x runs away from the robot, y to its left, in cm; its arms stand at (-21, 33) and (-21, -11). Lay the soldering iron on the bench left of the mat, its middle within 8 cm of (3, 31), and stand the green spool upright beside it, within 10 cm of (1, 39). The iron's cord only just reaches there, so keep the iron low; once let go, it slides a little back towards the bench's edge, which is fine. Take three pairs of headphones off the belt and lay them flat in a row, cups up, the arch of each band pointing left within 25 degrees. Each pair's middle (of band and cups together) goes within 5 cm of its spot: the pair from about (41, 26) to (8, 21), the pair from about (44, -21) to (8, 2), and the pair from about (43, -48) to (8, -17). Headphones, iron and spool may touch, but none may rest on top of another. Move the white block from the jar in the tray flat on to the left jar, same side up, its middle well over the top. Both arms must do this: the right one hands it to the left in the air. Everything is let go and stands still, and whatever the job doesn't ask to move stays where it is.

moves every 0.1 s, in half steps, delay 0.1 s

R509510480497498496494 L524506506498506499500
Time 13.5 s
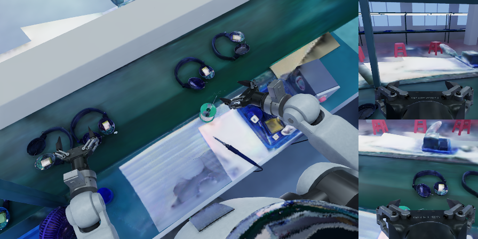C566 R541708371443558558571500570102e645660259 L404702329463524590592502538102e468699179

R516522457494496494495 L551512511496514498500
R530538423489494490487e533430468 L589522520492524498500e453486473
R539550401489492487489e539408460 L611526525489530499500e441484475
R544558387486490484483 L624528527489534499500
R545558386486490484488 L626526528490534497500
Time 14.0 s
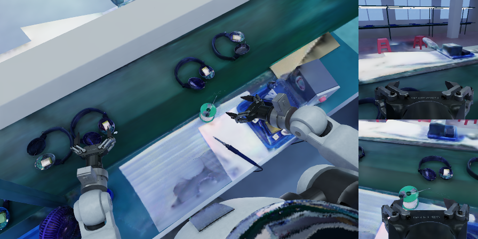C566 R548716354445566551568499573088e650648252 L423707333480530593598502521102e461697176

R544554387488490485483e514420456 L623526529489532499500
R542554386487492486488e513416466 L623528529489532499500e455498521
R541552393488492485484 L624530527489532499500e451498528
R539548401488492485489 L620534525490534502500
R531540417490494488488 L624534527490534502500
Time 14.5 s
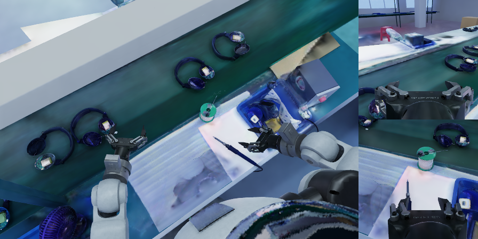C566 R559730327451578540561498579064e653630242 L455713340508539592600501491102e451697181

R524534429491494491493 L620536525487532502500
R518524449494496494493 L622532526487532502500
R512516464496498495500 L622530526489532503500
R506508480 L622532526491532504500
R500502491 L622536526491534504500e474500588
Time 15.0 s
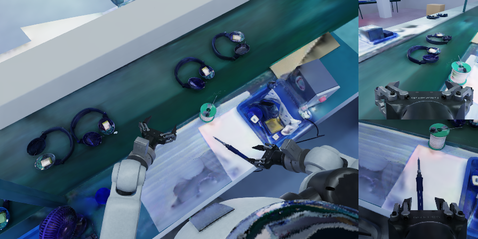C566 R564736314455583534558498581052e653623239 L487721347533548582593501462102e446699197

L612534523488530505500e475494591
L601532522490528506500
L590526518494524503500
L571528515493520505500
L551522511494514503500
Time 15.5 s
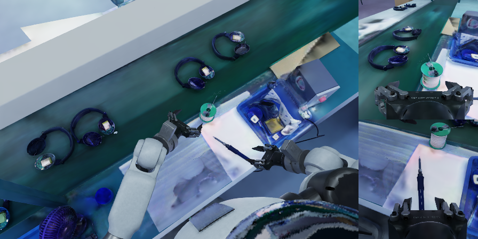C566 R564736313455583534558498581052e653623238 L514727352550554567580501440102e443698217

L536514510496510503500e485486542
L516512504e482488522
L502506501
L497506496
L499504497
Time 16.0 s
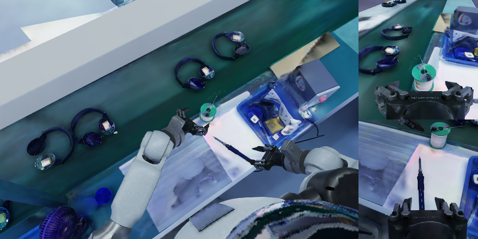C566 R564736313455583534558498581052e653623239 L520729354553557563576501435102e441696225

hold
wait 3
R487518507496498495495 L512516507
R475534514493496492495 L524530515
R464544522497494494490 L535542528500500500487
R466550521497496496492e506544591 L535546537500500500487e513494543
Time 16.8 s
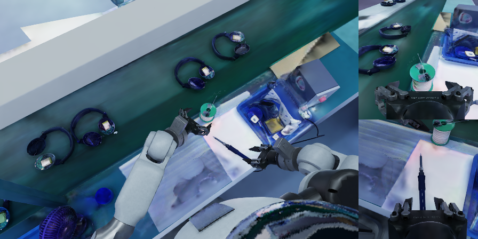C566 R562741315459586530557498582047e654629245 L524733355553556563576501435100e444697227

R475544516498498499494e504528582 L529538531497500501490e503488542
R484532514500498500495 L518532525499500502492
R488524510 L519524524500500500494
R492512507e501500537 L510518515
R495504504500500500461e502490530 L502506508500500500460e486490518
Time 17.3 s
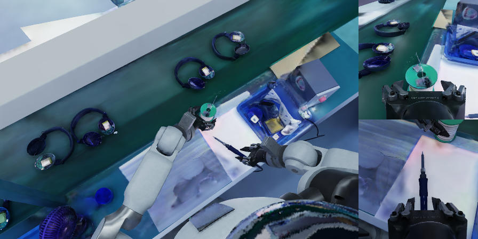C566 R557750318459586529557499582038e654636259 L530741362553557563576501435084e447696235

R500502500500498500462 L498500504500500500460e483490511
R502502501500500500474 L496502503501500503462
R502500501500500500482 L500502500500500500472
R502500501500500500482 L500502500500500500472
R502500501500500500482 L500500500500500500472
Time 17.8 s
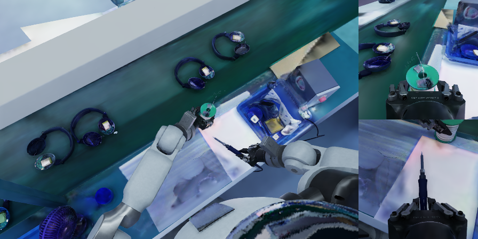C566 R556750318459586529556499583019e655635262 L530741363553556563576501435064e446695236

R500478500 L500472500
R500456500 L500444500
R495464502e504472505 L503446504
R495486502e502486513 L505458512506500497490e485490512
R497496501 L502482508e488492510
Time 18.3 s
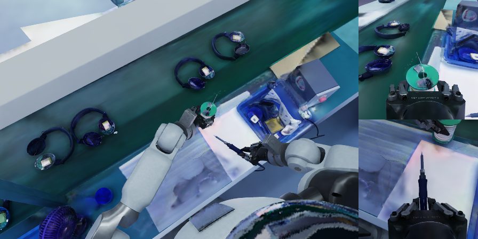C566 R557745318459587529556499583019e655631262 L530737362553558562576500435063e444694237

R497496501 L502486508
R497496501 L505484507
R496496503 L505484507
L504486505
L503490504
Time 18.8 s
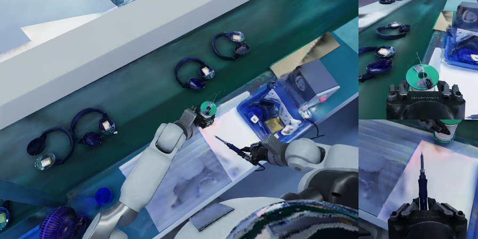C566 R557745318459587529556499583019e655630263 L530735362553557563576501435059e443693238

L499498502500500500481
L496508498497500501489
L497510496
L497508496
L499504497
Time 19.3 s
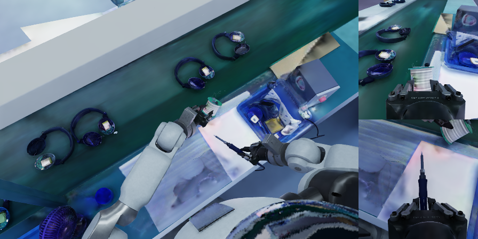C566 R557745318459586529556499583019e655630263 L530734363553556563576501435036e443693238

L499504497
L499504497
L499504497
L499504497
L497504496
L497506494
L496506491
L496506491e471486503
L495508488e466482505
L491508486
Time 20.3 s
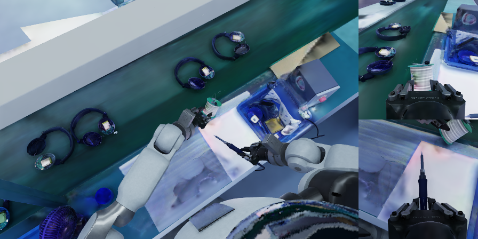C566 R557745318459586529556499583019e655630263 L529735361553556563576500435036e440692237

L491508486
L493504487
L498496495e475486505
L499496497e472482510
L494502494
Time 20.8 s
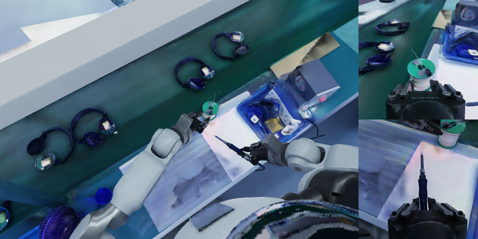C566 R557745318459586529556499583019e655630263 L527738358553557562576500435036e435690236

L497502494
L497500496
L498502495e481486506
L497504494e477482508
L496500498
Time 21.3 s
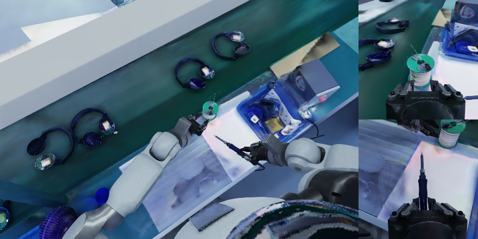C566 R557745318459586529556499583019e655630263 L526741356553557562576500435036e431688236

L498500499
L498502499
L497502496e486488506
L498500499502500501540e486488509
L498496504504500502540
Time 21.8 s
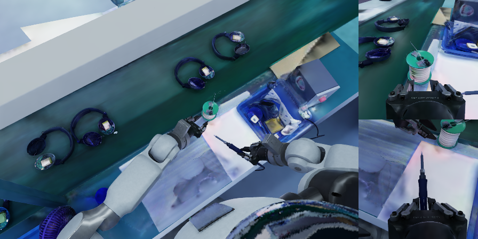C566 R557745318459586529556499583019e655630263 L525742355553557562576500435041e429686237

L503492504503500499539
L503492504502500501520
L501494503502500501509
L503492504
L503494504
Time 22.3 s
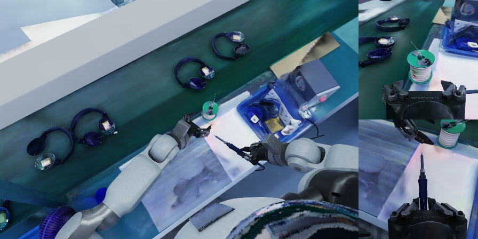C566 R557745318459586529556499583019e655630263 L525742355553557563576501435085e428685237

L501496503
hold
hold
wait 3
L508500511
L517500523
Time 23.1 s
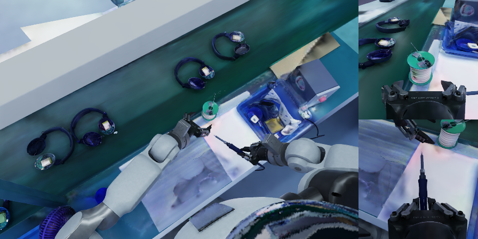C566 R557745318459586529556499583019e655630263 L525741355553557563576501435085e429685238

L526502536
L528506542
L515506526e508486536
L509508521e502482535
L512508524
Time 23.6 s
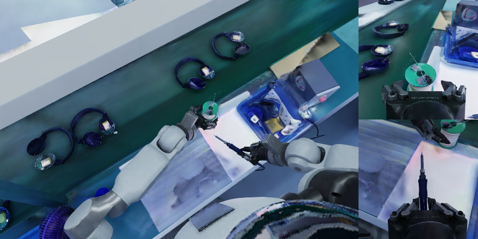C566 R557745318459586529556499583019e655630263 L532740363553556563576501435085e434685246

L513504518
L502506505498498499460
L496508500498498499460
L498506499498500499460e494494506
L498504499498500499469e494492506
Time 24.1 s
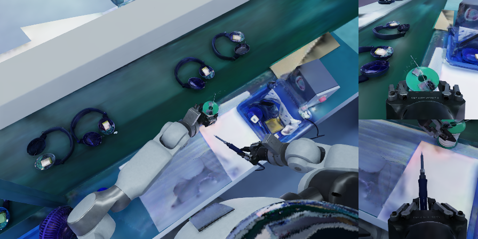C566 R557745318459586529556499583019e655630263 L534741366553556563576501435066e435683250

L498504499498500499469
L498504499498500499469
L498476499
L498448499
L501450503
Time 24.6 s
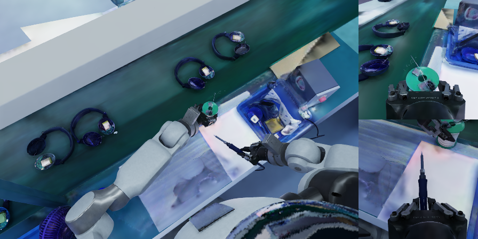C566 R557745318459586529556499583019e655630263 L533740365553558562576500435067e434682251

L507464508
L504488505
L503492504
L503490504
L503492504
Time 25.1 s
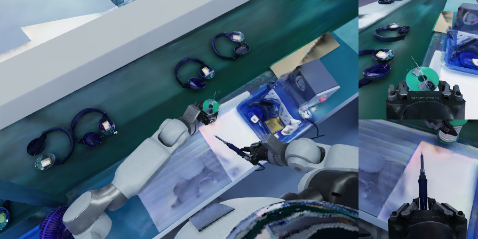C566 R557745318459586529556499583019e655630263 L533735366553558562576500435067e433681251

L501492503
L501494503
L501496503
hold
hold
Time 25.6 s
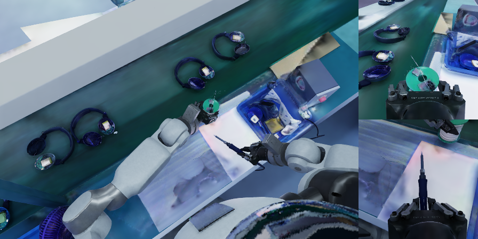C566 R557745318459586529556499583019e655630263 L533735366553557563576500435067e432681250

hold
L485500481500498500490
L469500461500494500490
Re500486525 L449504430500492500490
Re501482532 L442500408500492500490e432492419
L438496399500490500490e428484410
L441494398501492498490
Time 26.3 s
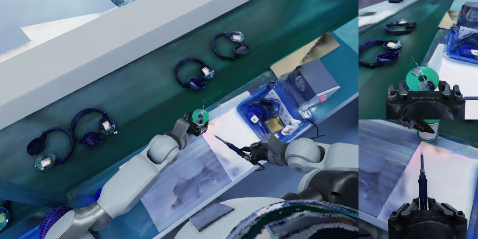C566 R556745318459586529556499583019e656629266 L520735352547557567581501442067e422681236

L443496393499492497490
Re501482532 L437496397500490500490
R475500491497498501490e496490559 L438492399501490498490
R451500481495496502490 L437494401501492498490
R414498470491494504490 L432496401500492500490
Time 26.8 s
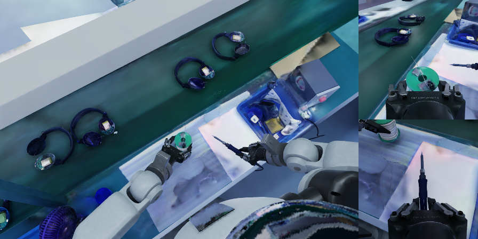C566 R554745317459587528556500583019e655629272 L502735327541557571586500450067e408673209

R391496463487492507490 L432496401500490500490
R377492462488490510490e467602537 L435498400500490500490
R374492465488494510490e456626511 L435500400500490500490
R372492464488494510490 L434502397497490501490
R371492466487494511490 L435502396497490501490
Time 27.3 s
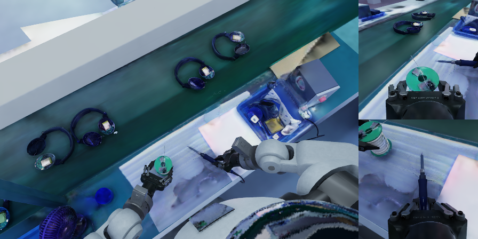C566 R526745307453587515550512586019e646651283 L482734303533556576591501459067e399655185

R378494465488494510490e424566600 L434502397498490499490
R384498466490492506490e416558598 L434504397498490499490
R390500455489492508490 L433506396497490501490
R394502448489494508490 L433506396497490501490
R405504432486494506490e418558531 L431506396497490501490
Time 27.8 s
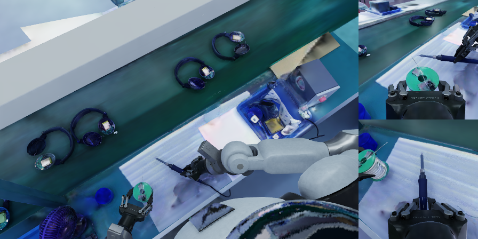C566 R495743295446584501542526587019e627672298 L464734279526556579595500469067e395630171

R412506422486494506490e422554520 L427510394497490501490
R421508418488496505490 L428512396496490503490
R427510412486496504490 L431512400496490503490
R438514420488496505490e436536502 L441520415495494502490
R447518433492498502490e442524512 L450532424
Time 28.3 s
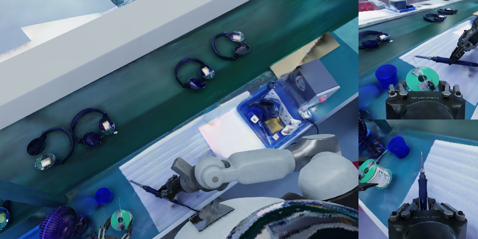C566 R472743274440579488534538586019e607686300 L446734256518555581598500478067e396612168

R463524455 L464532445
R469524465 L472534454
R487528486e473498522 L487528473
R500526496e484484539 L498526483
R509520509 L501516489
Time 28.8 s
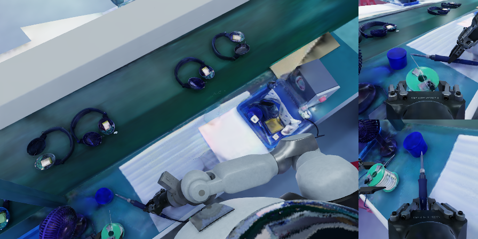C566 R463747263439578485532541585019e595690302 L439740247517557581598501479067e396611168

R511514506 L501508489
R512512504 L499508488
R512512504 L499508488
R508508502 L499508488
R504506502 L499508488
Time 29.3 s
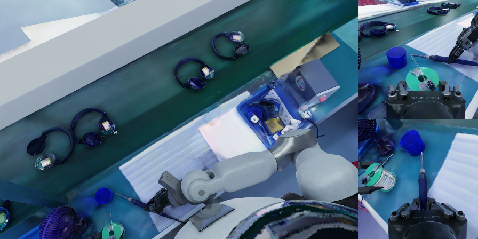C566 R463748264440579486533541585019e595689305 L439741247517556581598500479067e396612168

R502504501 L499506488
L499506488
L500506491
L500506491
L500506491
L500506491
R502500501500500500515 L500506491498498499522
R502500501500500500515 L500506491498498499522
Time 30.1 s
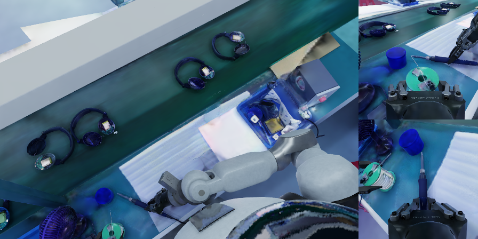C566 R464749264440579486534541585019e595689305 L439741247518556581598501478067e396612168

R500498500500500500512 L498504495500500500518
L498496508502500501506
R501504503 L499496506
R501504503 L501494507
R501504503 L500496504
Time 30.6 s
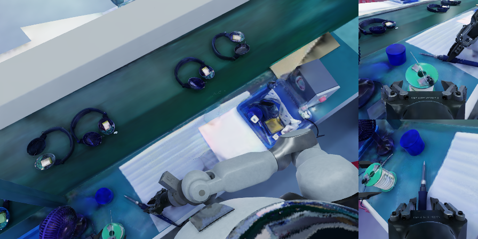C566 R464748264440579486534541585031e595689305 L439742245517557580598500479087e396612168

R508478506505500496500 L497480489
R515452510510500494500 L493462474
R509434516513488498500e482472551 L496450461
R508434520513474498500e475452582 L500442462
R510454541514460499500 L510434473496504500500
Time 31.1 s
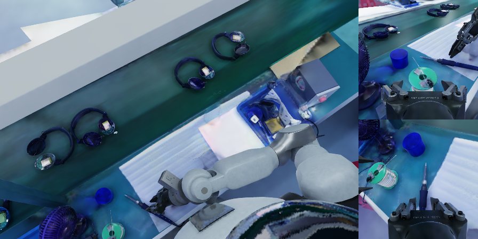C566 R467741266445582488531534589032e593684312 L437733241517557581598501479087e397602169

R509470543512452499500 L518428487496506500500
R511482556513450500500e452338647 L531424514498508499500
R514484559515448501500e447326626 L540428532498510499500
R516486560516450499500 L544446566498512499484
R515484558513452500500 L550462590498512499484e516488483
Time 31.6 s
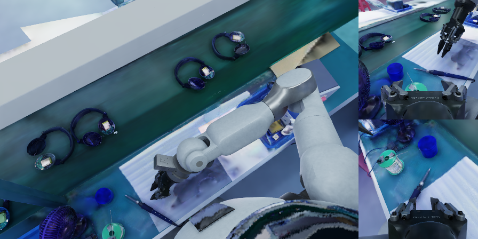C566 R470733275453584472489526596032e583654340 L443716242522560577596501472085e401584171

R516484551512452502500e465382540 L554472608501514498470e503520477
R519486553512454502500e466388530 L553480614501514498478
R526488554510458503500 L553488618502514501483
R532488555510462503500 L552490616502514501494
R543490556507468504500e502418505 L552494616500516500500
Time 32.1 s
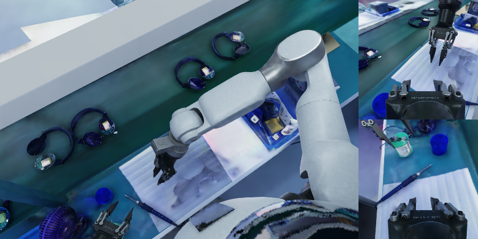C566 R476730288465585462449517584032e577627349 L455713269531562572592501461052e400595168

R549488557506472506500e512424502 L549498617500516500500
R561494564507476504500 L544500618502512501500
R566492560505480503500 L540502616500512500500
R574494562504484505500 L538502608500512500500
R580494563503488504500 L530504602501510503500
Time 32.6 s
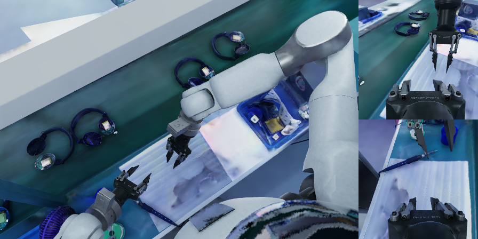C566 R490727302470586458429510570032e585613348 L469713297540563566586500448051e395631174

R592496565501494503506e598496473 L524506583499508502500
R594496566502498505506e609504465 L520504569500506500500
R599498566500502504506 L511504551499504502500
R606498565500504504500 L509506534497504501500
R606498570502504505500e601510442 L503506515
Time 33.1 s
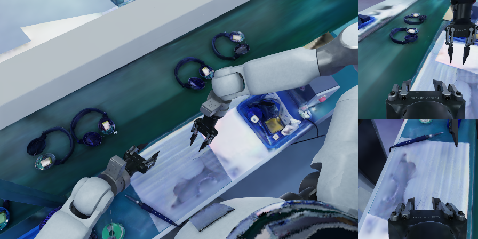C566 R514726318468585457425505566038e608611340 L475714315544563564582501443051e396652189

R607498568e594518439 L500506504
R604498569500506504500 L501506498e489482508
R603498570500506504500 L501504498e488478510
R608500570501506503506 L496504498
R607498572503504504506 L499504497
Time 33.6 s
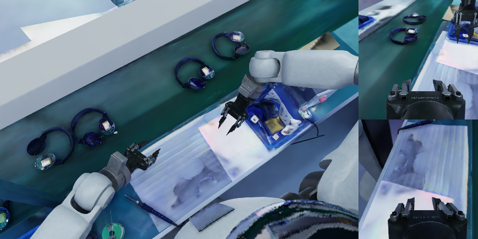C566 R541726335464583458427502568040e628614326 L475714317544564563581500442051e395652192

R608500570502504505506
R608502570501506503500e528518468
R604514564499506502500e517520482 Le489478508
R597524560 Le488476510
R582530546
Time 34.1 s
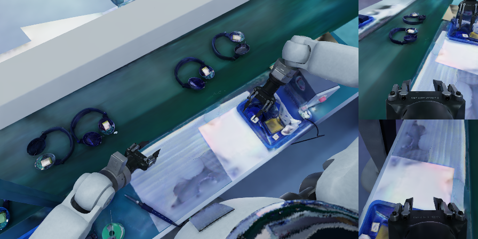C566 R568727351459582459428499570046e636617319 L475714317545564563581500442051e394650193

R566532537501502498500
R548530521
R535526514
R517514507 Le492482507
R504504502 Le493484505
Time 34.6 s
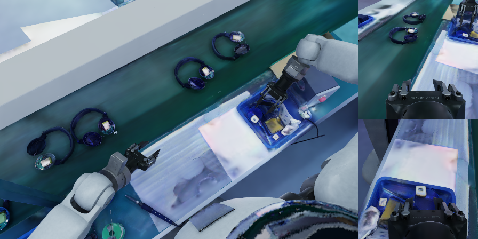C566 R581734359459582460429499571046e634618321 L475714317545564563581500442051e394649194

hold
hold
hold
hold
hold
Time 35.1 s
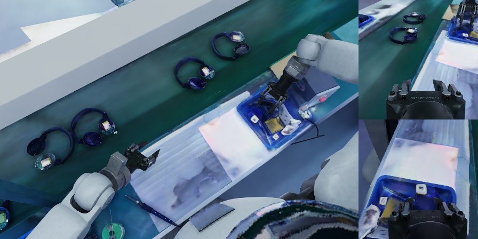C566 R581734359459582460429499571046e633618321 L475714317544564563581500442051e393648194

hold
hold
hold
R497504496
R495508493502498501500
R498510492
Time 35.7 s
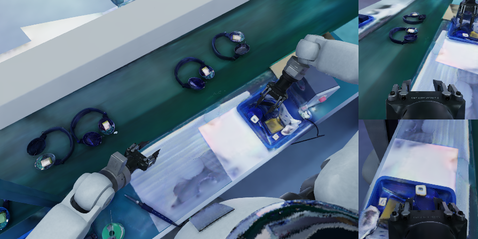C566 R580734358459582460429499570046e633618322 L475714317544564563581500442051e393647194

R498510490500496500500
R499510488
R497510489
R497510489500498500500
R497512489500496500500
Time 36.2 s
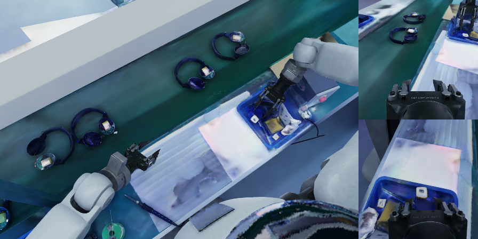C566 R579736356460582460427498569046e633619322 L475714317544564563581500442051e393647194

R496510491
R496510491
R498512492
R498510492
R497512494e502514496
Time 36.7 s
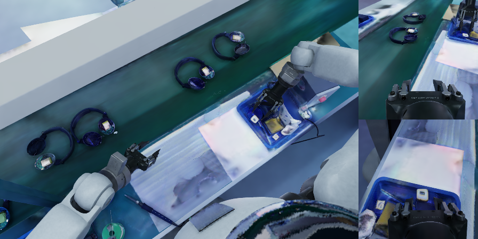C566 R578739355460582459426498568046e632619322 L475714317544564563581500442051e393647194

R497514494e501516498
R500510496
R504508497
R502508501
R502508501
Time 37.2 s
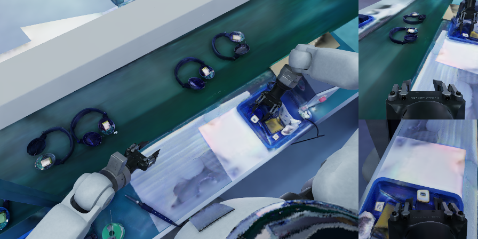C566 R577741354460582459426498568046e632621322 L475714317544564563581500442051e393647194

R500500500
R500500500
hold
hold
R502500501
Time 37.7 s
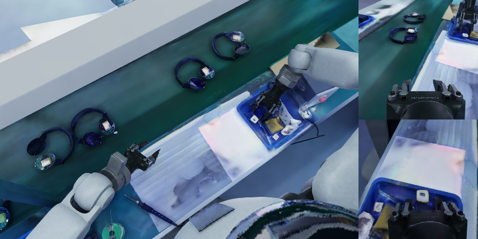C566 R577741354460582459426498568046e632621322 L475714317544564563581500442051e393647194

R502498501
R502498501500500500465
R502498501500500500465
R502498501500500500476
R500500500500500500485
R500500500500500500485
